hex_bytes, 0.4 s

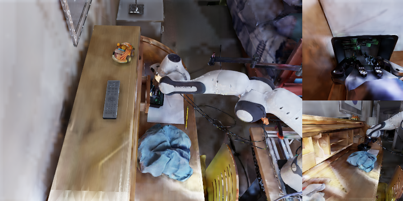R 15 1167 972, -32 94 9, -12 5 -99, 33. Camera 1209, 1 79 62, 100 -1 0

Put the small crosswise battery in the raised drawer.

82081F86C8007F17D29C5
